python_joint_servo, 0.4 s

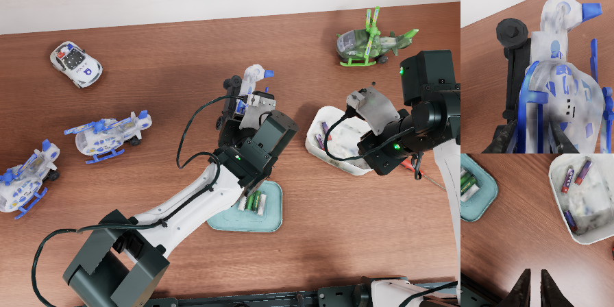R joints -3 83 88 -87 -11 -35, 264 -224 253, 16 17 -97, 56 -83 -5, 6. L joints -47 104 70 -15 -39 -13, 390 -10 152, 80 6 -60, -16 -93 -32, 19. Camera 54 33 900, 32 -2 -95, -6 -100 0
right.servo_j([-0.044, 1.442, 1.542, -1.511, -0.184, -0.608])
right.gripper.move(0.006)
left.servo_j([-0.813, 1.822, 1.222, -0.260, -0.677, -0.227])
left.gripper.move(0.019)

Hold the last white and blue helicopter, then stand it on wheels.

left.servo_j([-0.789, 1.667, 0.915, 0.142, -0.514, 0.262])
left.gripper.move(0.000)
